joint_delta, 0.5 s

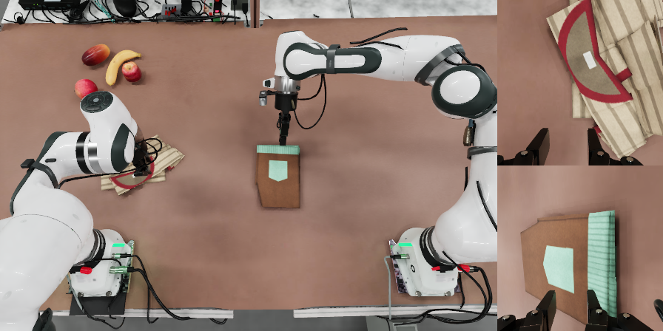R joints -2 64 55 -82 -15 94 -33, 368 -84 73, -70 5 -71, 71 -5 -71, 34. L joints 16 -48 -58 -167 -48 122 -96, 250 368 136, -5 3 -100, 99 14 -5, 39. Camera -94 19 1036, 36 2 -93, 0 -100 -2

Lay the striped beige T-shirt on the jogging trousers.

R495450512527491471501516 L500500500500500500500501
